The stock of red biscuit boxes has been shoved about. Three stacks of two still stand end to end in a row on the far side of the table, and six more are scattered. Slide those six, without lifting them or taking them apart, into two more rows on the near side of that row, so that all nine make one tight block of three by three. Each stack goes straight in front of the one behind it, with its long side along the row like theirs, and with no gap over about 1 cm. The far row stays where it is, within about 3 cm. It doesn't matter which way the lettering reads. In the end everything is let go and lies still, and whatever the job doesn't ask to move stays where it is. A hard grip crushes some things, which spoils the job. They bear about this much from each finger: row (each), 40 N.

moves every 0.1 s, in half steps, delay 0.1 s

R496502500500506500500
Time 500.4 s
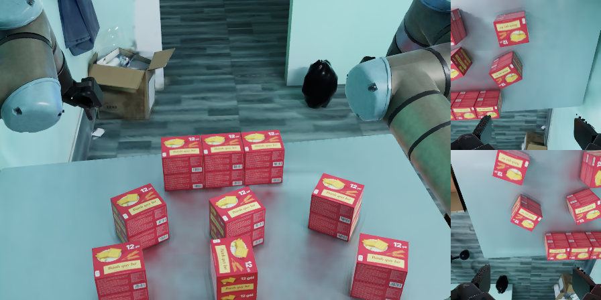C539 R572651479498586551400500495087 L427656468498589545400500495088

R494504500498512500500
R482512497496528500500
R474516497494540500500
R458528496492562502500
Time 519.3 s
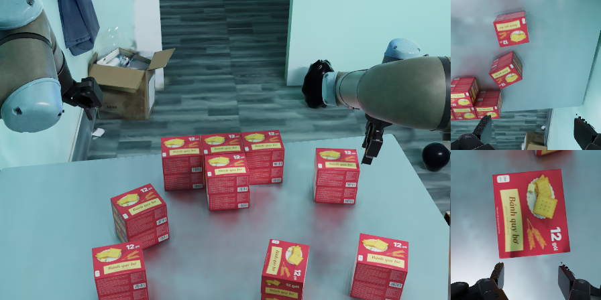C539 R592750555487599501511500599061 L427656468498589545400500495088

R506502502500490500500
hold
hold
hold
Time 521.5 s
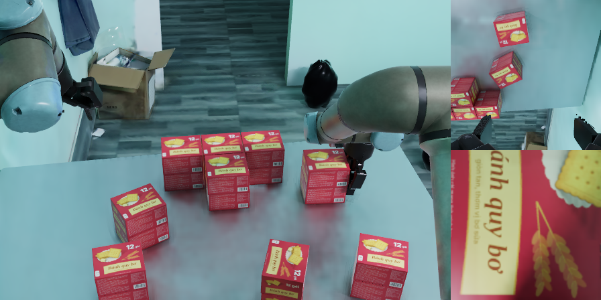C539 R582780557487599499494500600061 L427656468498589545400500495088

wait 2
R490500501500498500500
R480500503500494500500
R456500504500488500500
R438500503500484500500
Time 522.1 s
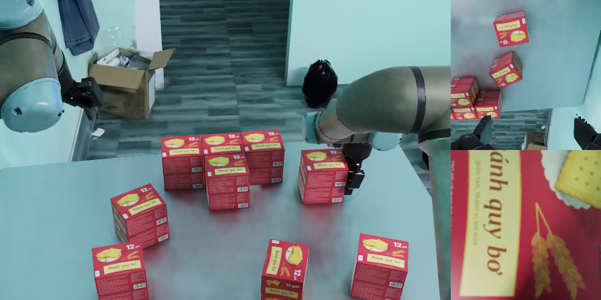C539 R579780557487599499491500600061 L427656468498589545400500495088

R424500500500486500500
R422500496500490500500
R426498498
R428496502500500500500
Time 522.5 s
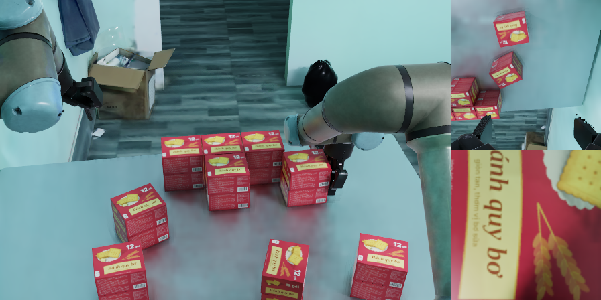C539 R566780557487599498484500599061 L427656468498589545400500495088

R432496506500504500500
R432498506500506500500
R437498509500506496500
R440500507500506494500
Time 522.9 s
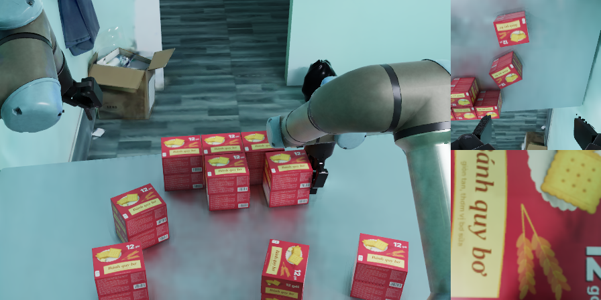C539 R554780558487599498487501599061 L427656468498589545400500495088

R448500505502504494500
R452500505502502494500
R464500504
R470500502
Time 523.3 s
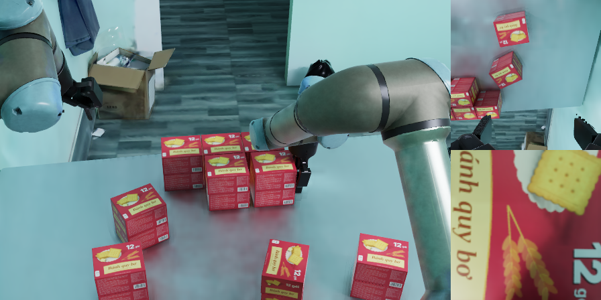C539 R545779559491600499489500599061 L427656468498589545400500495088

R484500499
R490500499
R498500502
hold
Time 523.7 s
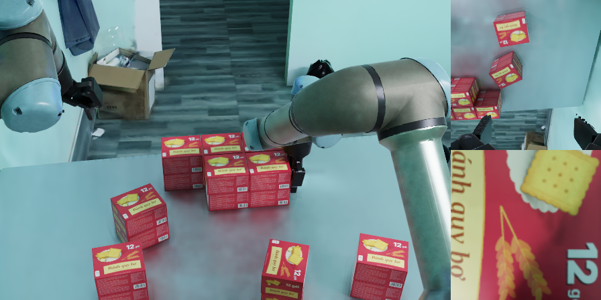C539 R543780559491600499489500599061 L427656468498589545400500495088

R502496500
R508492500
R516462499500502498500
R522434499
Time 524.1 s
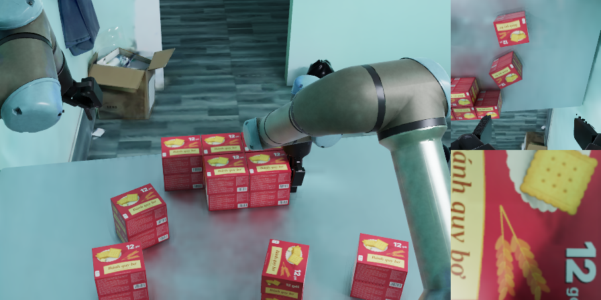C539 R544778559492600499489500599061 L427656468498589545400500495088

R521398485500512500500
R520388469500518500500
R525380439500534502512
R532386420500544500512
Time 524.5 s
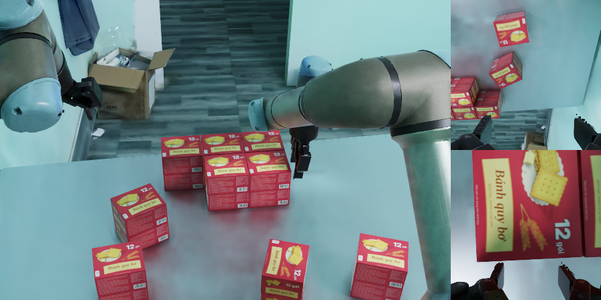C539 R548759554492600500500500600062 L427656468498589545400500495088

R542410390500562502512
R547432374502570502500
R556460359502580502500
R556472355502582502500
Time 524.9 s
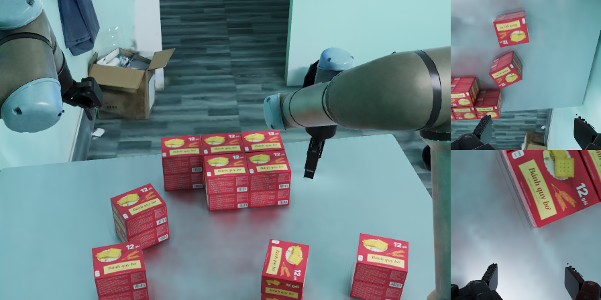C539 R555745532491600504541500591074 L427656468498589545400500495088

R558486351502584502500
R556490351502584502500
R558498349502584500500
R558504351502584500500
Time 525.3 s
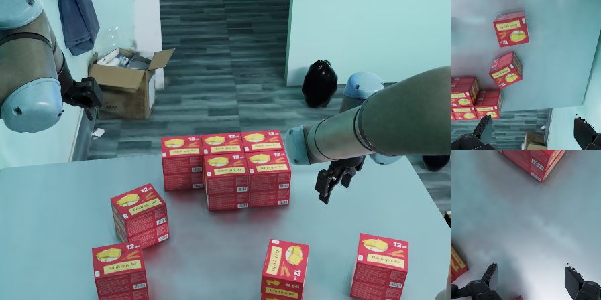C539 R566744504494599508583501556074 L427656468498589545400500495087

R558512351504582500500
R554516353504582500500
R551518365502576500500
R547518376502570500500
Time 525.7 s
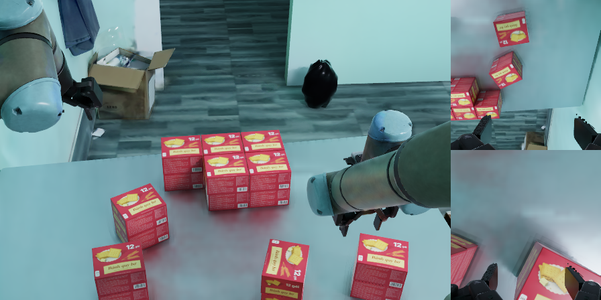C539 R576747476499599512600500507074 L427656468498589545400500495087

R537516402502554500500
R530514419502544500500
R519510451502528500500
R514506467500518500500
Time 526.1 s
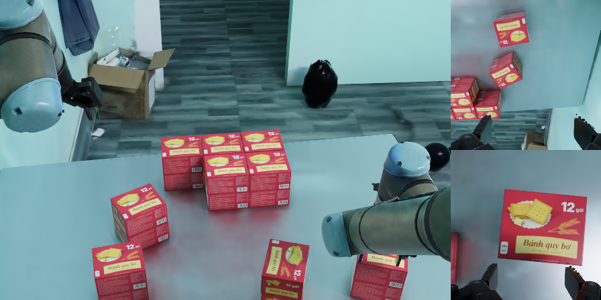C539 R581749461503599513597500477074 L427656468498589545400500495087

R505502486500506500500
R502500494
hold
hold
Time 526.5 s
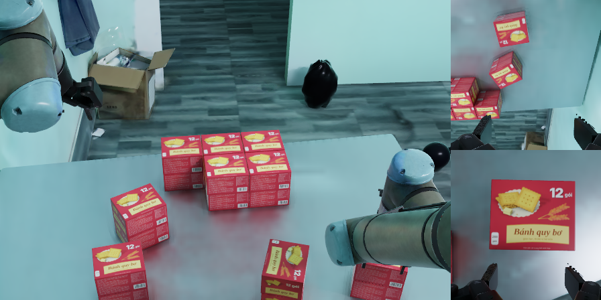C539 R582750459503599513597500475074 L427656468498589545400500495087

hold
R502518500
R502536500
R502582498
R500610498
R502620496
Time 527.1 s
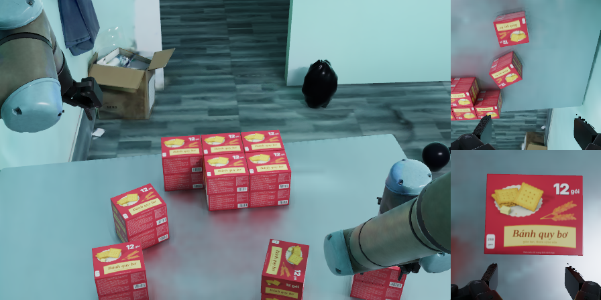C539 R582762460503599513597501475074 L427656468498589545400500495087

R500602498
R502576502
R502558504
R507530516500496500500
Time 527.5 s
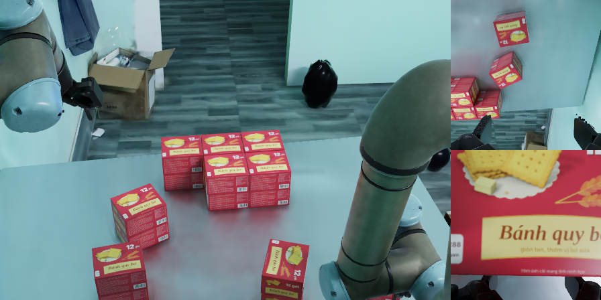C539 R582777460503599513597500475074 L427656468498589545400500495087

R513514525500492500500
R524502537500474500500
R532502540500458498500
R535500550500442500500
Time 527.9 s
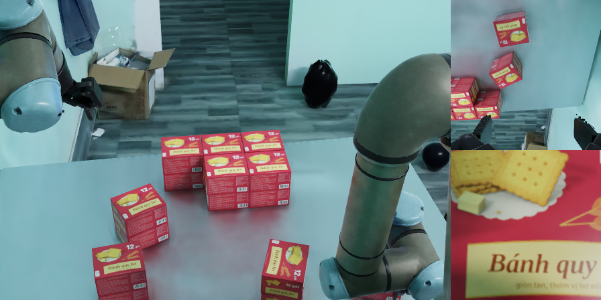C539 R586779466501599513599500489074 L427656468498589545400500495087

R533500554500438500500
R527500560500436500500
R523502559500438500500
R517500563500438500500
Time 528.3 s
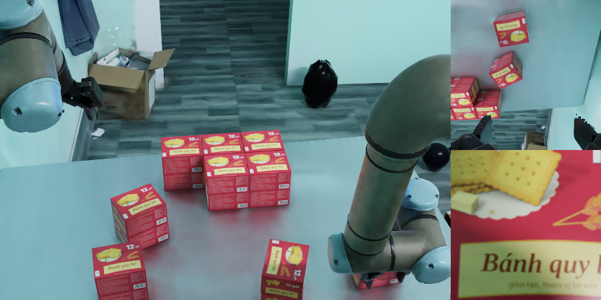C539 R591779476496599513596500529074 L427656468498589545400500495087

R511500563500438500500
R503500564500436500500
R497500564500436500500
R489500565500436500500
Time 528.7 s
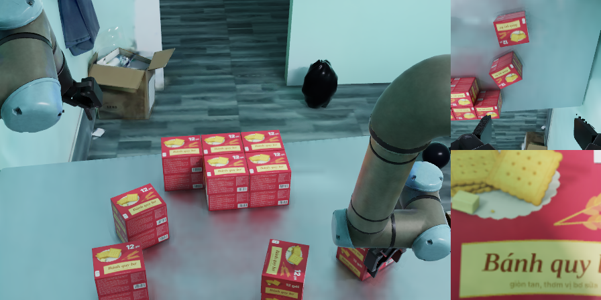C539 R592779488491599510576500565074 L427656468498589545400500495087

R483500563500436500500
R473502563500436500500
R465500562500434500500
R447500559500434500500
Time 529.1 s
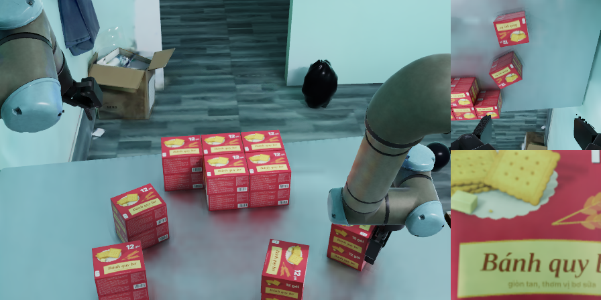C539 R588779500488599506544500590074 L427656468498589545400500495087

R437500557500432500500
R412502541500456500500
R396502527500480500500
R394500506500520500500
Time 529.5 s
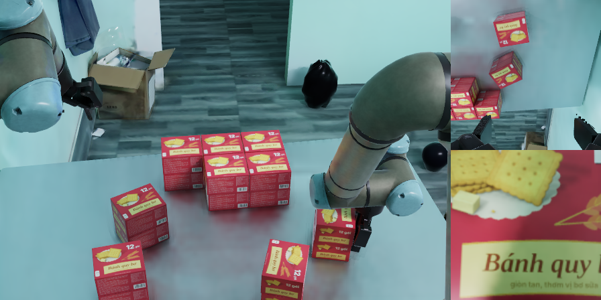C539 R573779508487599502515500599074 L427656468498589545400500495087

R406500493500540500500
R421500488500560500500
R426498492500562500500
R432498498500564500500
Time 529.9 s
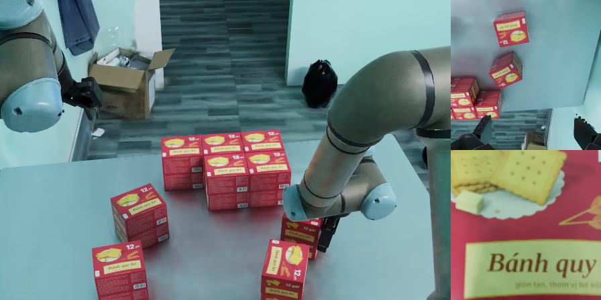C539 R557780507488599506545500589074 L427656468498589545400500495087

R432498504500562500500
R435500511500562500500
R437500515500560500500
R443500521500560500500
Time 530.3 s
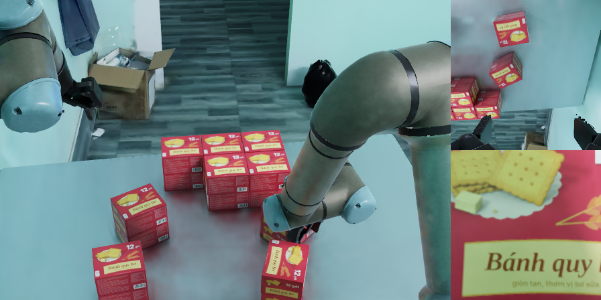C539 R546779508492599510577500564074 L427656468498589545400500495087

R445500525500558500500
R450500529500556500500
R454500530500552500500
R464500532500544500500
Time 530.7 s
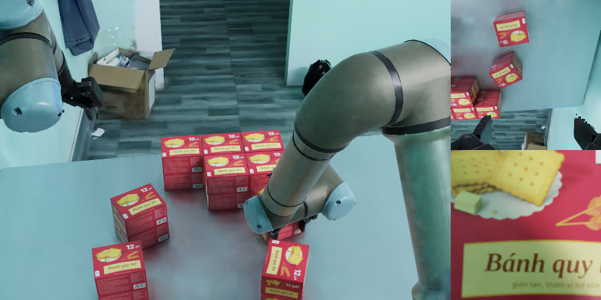C539 R536779513495599512594500533074 L427656468498589545400500495087

R468502528500540500500
R479502525500530500500
R483500519500522500500
R493500512500510500500
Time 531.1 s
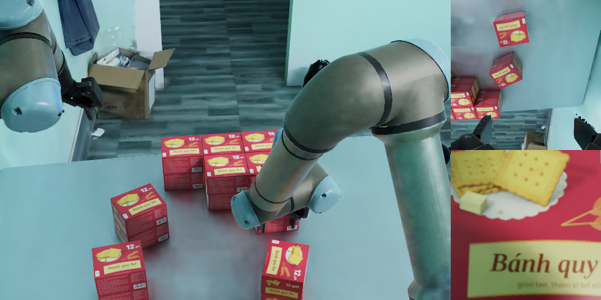C539 R532779518498599513599500513074 L427656468498589545400500495087

R496500504
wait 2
R500496496
R501490490
R499462484
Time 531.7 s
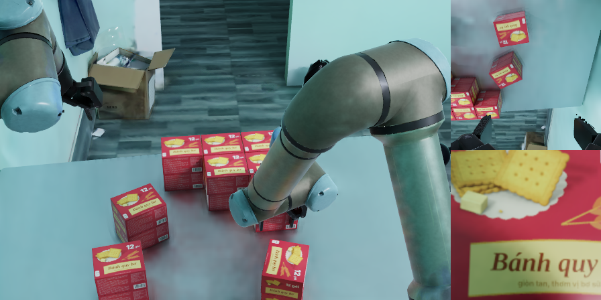C539 R531779518498599513599500511074 L427656468498589545400500495087

R497436482
R483402487500506500500
R468388490500512500500
R438382495500520500488
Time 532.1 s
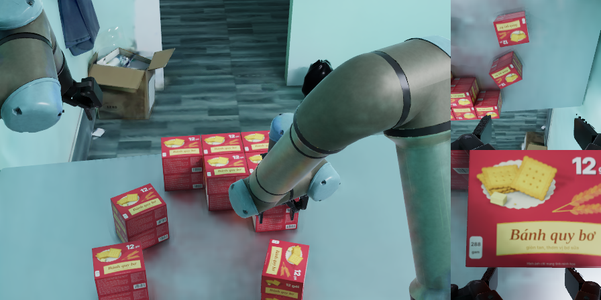C539 R529764515499599513600500507074 L427656468498589545400500495087

R418386494500526500488
R388412492500536500488
R372432489500542500500
R355462486500546500500
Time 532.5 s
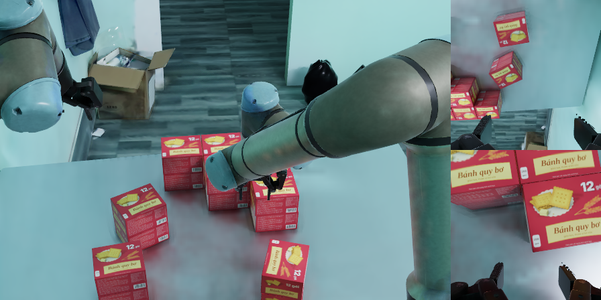C539 R510747513502599513599500487062 L427656468498589545400500495087

R351474486500548500500
R347490486500548500500
R347496486500548498500
R347502486500548498500
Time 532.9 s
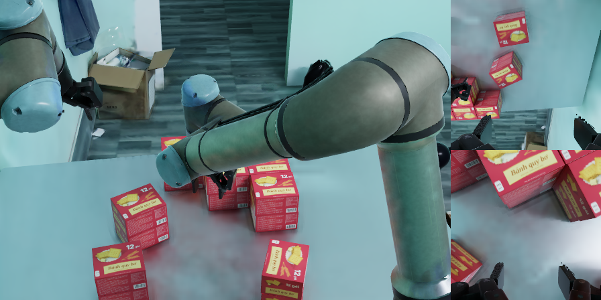C539 R482744511505599512590500457062 L427656468498589545400500495087

R347508486500550500500
R349514486500550500500
R351518484500548500500
R361520485500544500500
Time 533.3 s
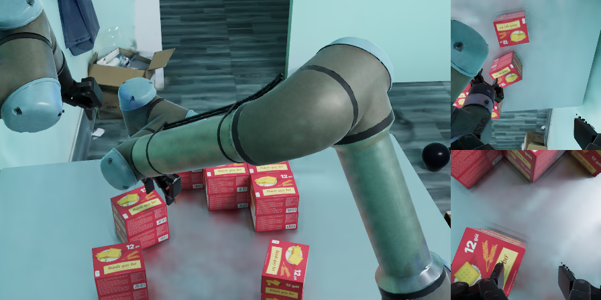C539 R454745508509599509572500431062 L427656468498589545400500495087

R374522487500540500500
R400520491500532500500
R418516492500526500500
R450510493500516500500
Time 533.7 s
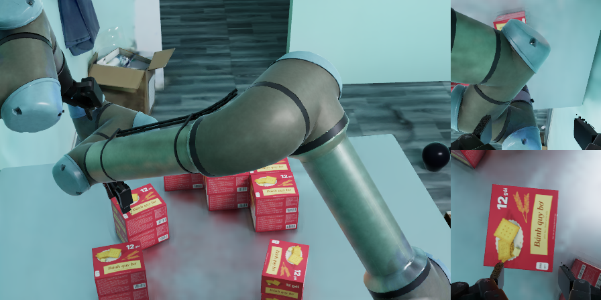C539 R434749507511599508555500417062 L427656468498589545400500495087

R468508496500510500500
R488504497
R494502500
hold
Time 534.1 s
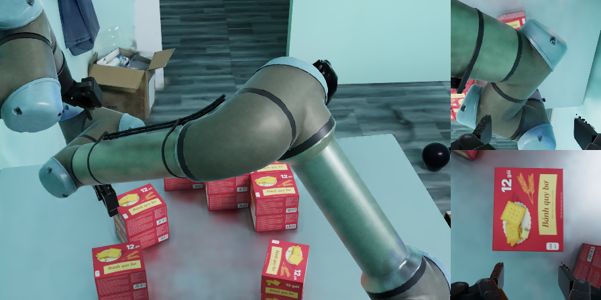C539 R430750506511599507552501414062 L427656468498589545400500495087

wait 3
R500516500
R500532498
R502574498
R502604498
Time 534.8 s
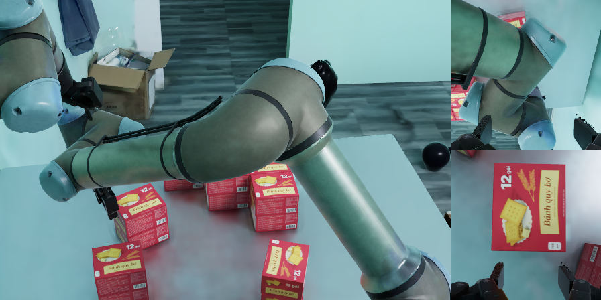C539 R430755506511599507552501414062 L427656468498589545400500495087

R502616498
R500604500
R504580500
R504562500
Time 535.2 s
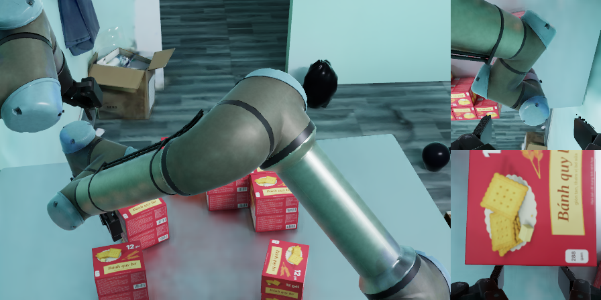C539 R430775506511599507552501414062 L427656468498589545400500495087

R514536507
R523522513498502500500
R533508526498514500500
R534504532500524500500
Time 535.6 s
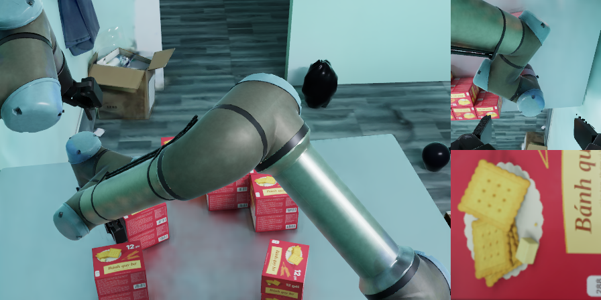C539 R433779508511599506550500413062 L427656468498589545400500495087

R548502545500538498500
R559500553500546498500
R565500552500546500500
R560500541500540500500
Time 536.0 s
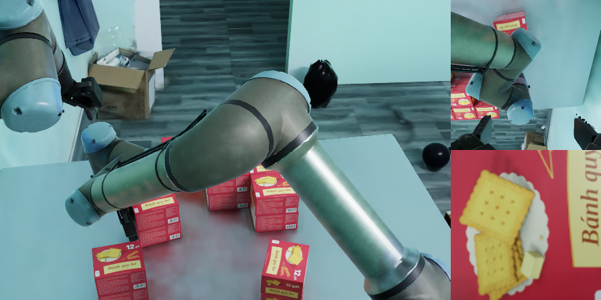C539 R442779517513599503525500403062 L427656468498589545400500495087

R545500524500526500500
R531496516500516500500
R514496507
R508498504
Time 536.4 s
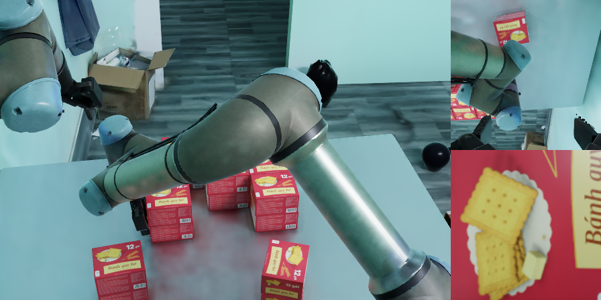C539 R449780520513599502513500401062 L427656468498589545400500495087

hold
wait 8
R510498503500502500500
R518498505500504500500
R544500508500510500500
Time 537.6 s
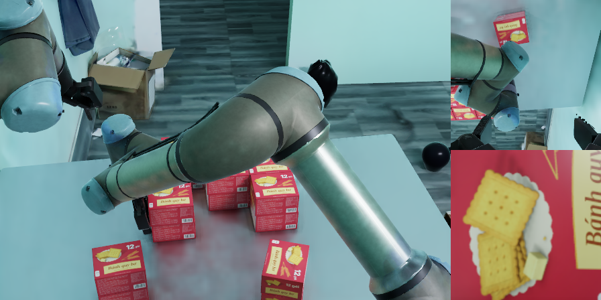C539 R450779521513599502512500401062 L427656468498589545400500495087

R559500511500512500500
R573500512500510500500
R571500512500506500500
R569500514
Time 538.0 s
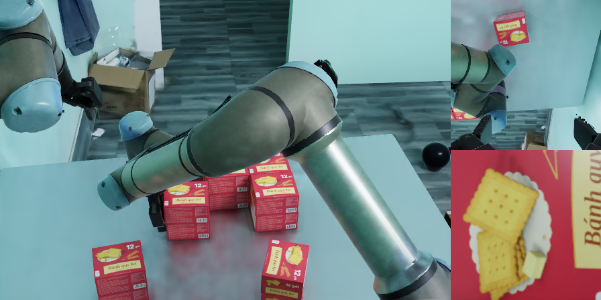C539 R462779523513599501506500400062 L427656468498589545400500495087

R567500518500498500500
R563500519500494500500
R561500519500492500500
R557500519
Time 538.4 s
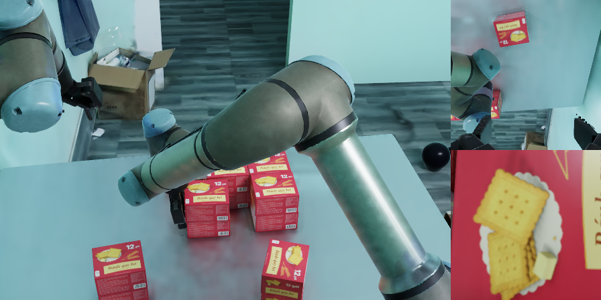C539 R474779526513599501508500400062 L427656468498589545400500495087

R557500519500496500500
R551500517
R545500516
R533500512
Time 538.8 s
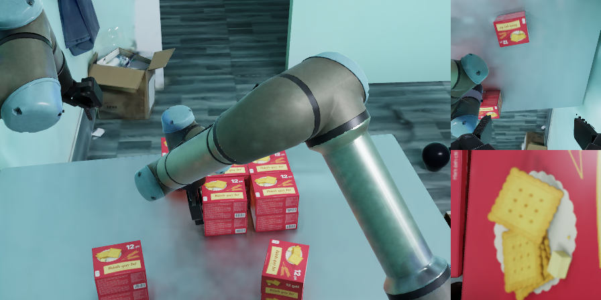C539 R484779529513599501510500400062 L427656468498589545400500495087

R526500509500498500500
R514500505
R506500502
hold
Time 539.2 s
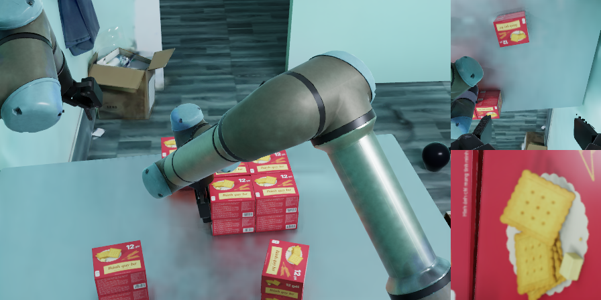C539 R487779530513599501511500401062 L427656468498589545400500495087

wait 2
R496496500
R490492499
R484462497
R478436497502496500500
R480404491502486500500
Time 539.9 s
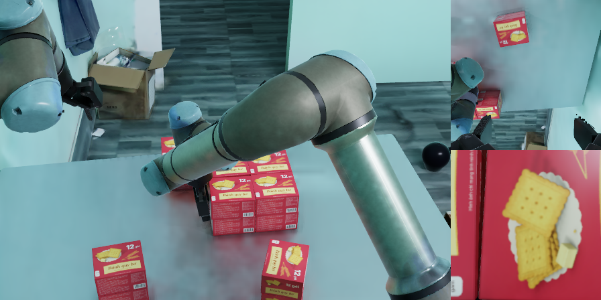C539 R485774530513599501511500401062 L427656468498589545400500495087

R483392487500476500500
R481388475500456500500
R480396465500440500500
R474422453500418500500
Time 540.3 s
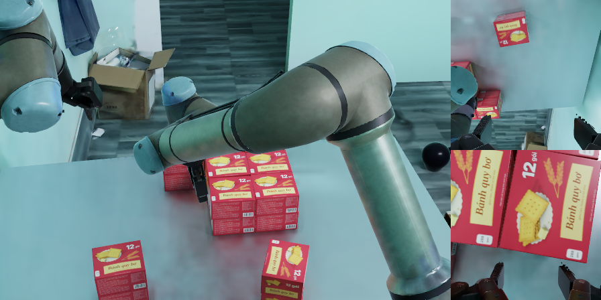C539 R482754526513599505535500406062 L427656468498589545400500495087

R473446446500408500500
R467474440500396500500
R465484436500392500500
R465492434500390500500
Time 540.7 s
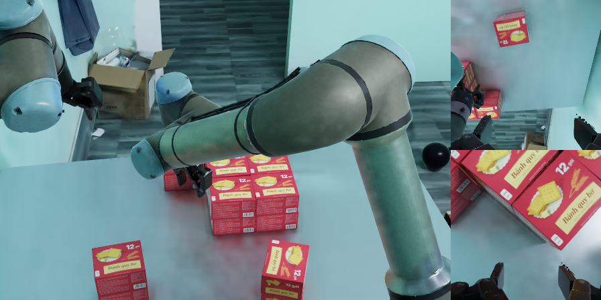C539 R477747516508599511584500445062 L427656468498589545400500495087

R465492434500390500500
R465494434500390500500
R465496434498388500500
R465500434498390500500
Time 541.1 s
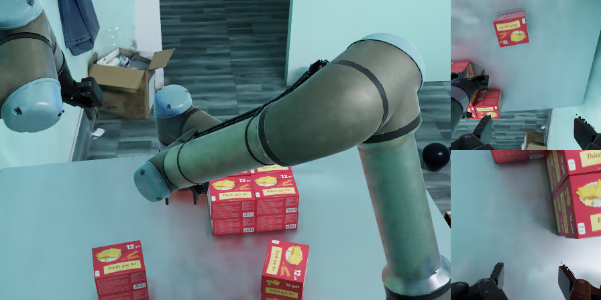C539 R472746504499599513599499513062 L427656468498589545400500495087

R465502434500390502500
R465506434500390502500
R466506432500388500500
R465508434500390500500
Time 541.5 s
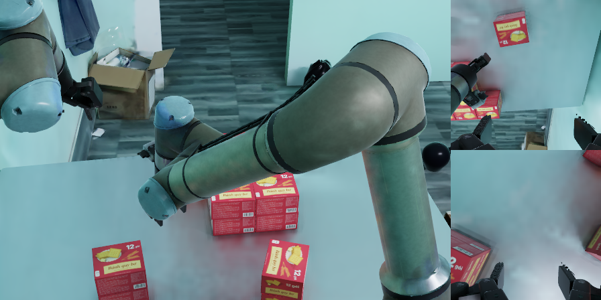C539 R466747492490599509566500575062 L427656468498589545400500495087

R468508432500392500500
R471510440500400500500
R473510442500408500500
R478508455498428500500
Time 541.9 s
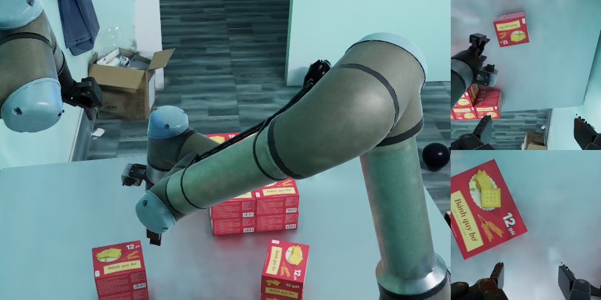C539 R461748481487599502507499600062 L427656468498589545400500495087

R482508461498442500500
R487506477500464500500
R489506483500476500500
R496504492500490500500
